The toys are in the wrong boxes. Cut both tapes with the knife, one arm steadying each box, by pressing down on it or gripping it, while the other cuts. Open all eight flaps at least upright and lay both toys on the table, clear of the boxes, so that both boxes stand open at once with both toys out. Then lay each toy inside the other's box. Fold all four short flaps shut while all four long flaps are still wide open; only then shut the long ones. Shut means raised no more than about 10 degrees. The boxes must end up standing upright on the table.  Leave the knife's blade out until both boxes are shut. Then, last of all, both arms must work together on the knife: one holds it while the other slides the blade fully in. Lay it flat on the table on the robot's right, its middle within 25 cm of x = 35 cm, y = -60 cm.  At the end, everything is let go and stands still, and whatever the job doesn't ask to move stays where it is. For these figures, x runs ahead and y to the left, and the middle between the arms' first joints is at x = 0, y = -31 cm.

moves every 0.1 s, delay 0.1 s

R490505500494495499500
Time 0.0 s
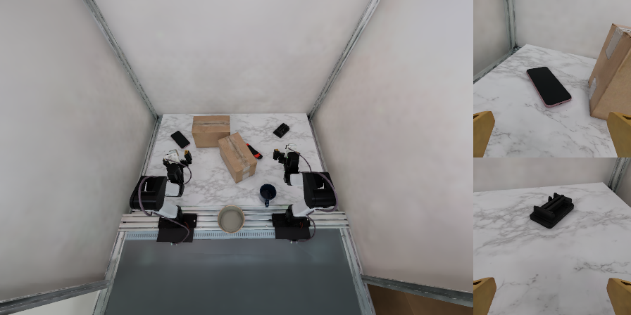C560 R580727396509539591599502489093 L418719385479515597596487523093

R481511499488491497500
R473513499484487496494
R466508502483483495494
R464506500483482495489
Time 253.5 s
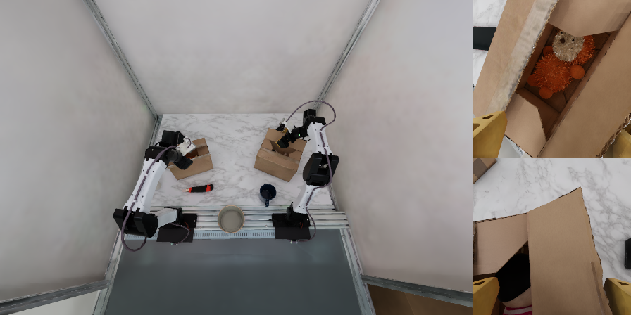C560 R565703401441576527553512584088 L435697366505590543573526437072

R490483485499518496500 L493506519489496492500
R491489485499519496500 L494511518489496492500
R491496485500519495500 L495515516489496492500
R491500486500519495500 L496518514489495491500
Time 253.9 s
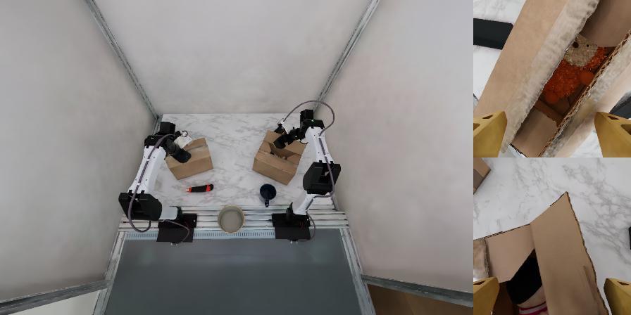C560 R561699395448579531566514574088 L431700373507593535578517439072

R493504489501519495500 L497520510489494491500
R495507491501519495500 L498521507489493491500
R497508495501519495500 L500515504492494492500
R498507498501519495500 L502511503494496493500
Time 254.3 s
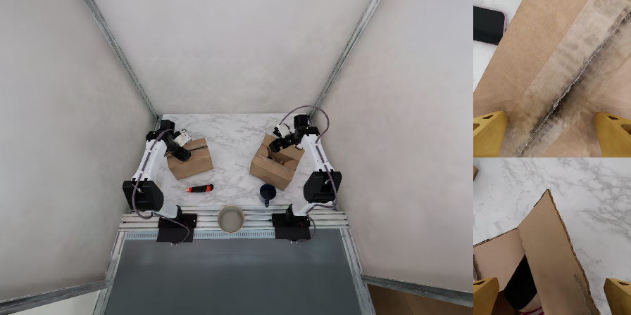C560 R558701390456583535577514562088 L429706376510596527581508442072

R498506502502519495500 L502512502495497495500
R499505503502519496500 L502513502495498496500
R499504504503518495500 L502514502495498496500
R499504505504516495500 L502516502495498496500
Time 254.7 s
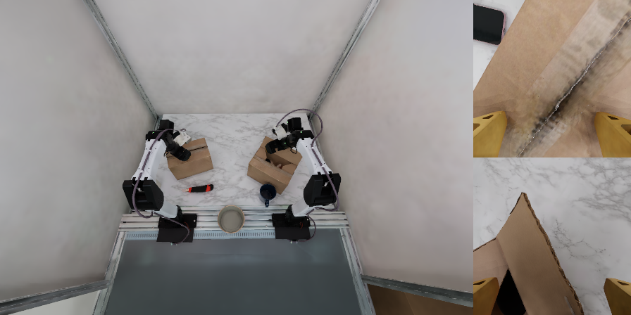C560 R556705389466586537586513549088 L429706376511596527582506443072

R500502505505513496500 L502517502495498496500
R502501505505510497500 L502519502495498496500
R502502503505507498500 L502508496493498496500
R502503503505505498500 L502497489490498496500
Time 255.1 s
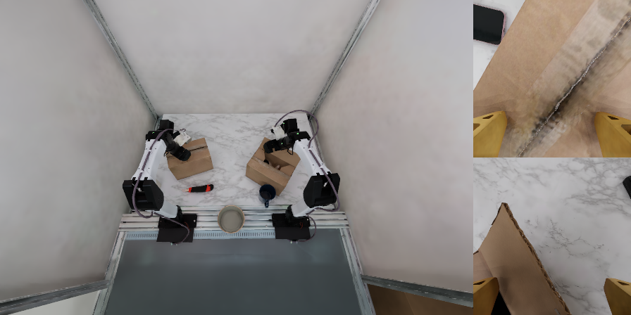C560 R555707390471587540591511541088 L429706376512596527582506443072

R502505503505504497500 L501485495493498496500
R502506503504504497500 L501472501496498496500
R502508503504503497500 L501476501498499496500
R502509502503503497500 L501487497496499496500
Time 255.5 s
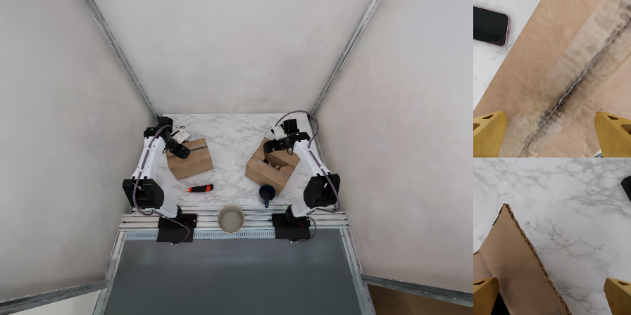C560 R555707390471586541591511539088 L429701378511595528582507444072

R502511502503503497500 L501501491493499496500
R502512502503503497500 L502503491493499496500
R504503496500503496500 L501502494494499496500
R505496491497502496500 L501502495494499496500
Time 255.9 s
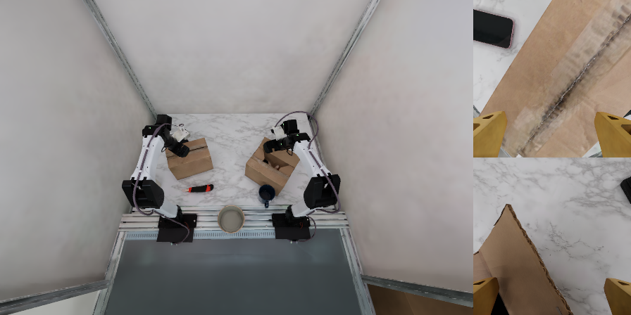C560 R555707390471586543591511539088 L429699378512595528583506444072

R505494489496502496500 L502501496495499497500
R505487493499502496500 L502500497497499498500
R504485498501502497500 L502499497
R503483502503502497500 L502499499
